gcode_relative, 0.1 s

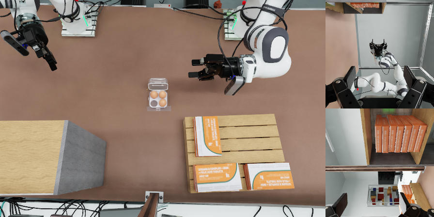R 498 -398 398, 85 53 0, 0 1 -100, 88. L 512 128 407, 7 -100 1, 0 1 100, 87. Camera 876 35 1040, -32 0 -95, -2 100 0

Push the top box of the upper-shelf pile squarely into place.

T2 G91 G1 X0.0 Y0.0 Z0.0 A0.0 B0.0 C0.0 S88.1
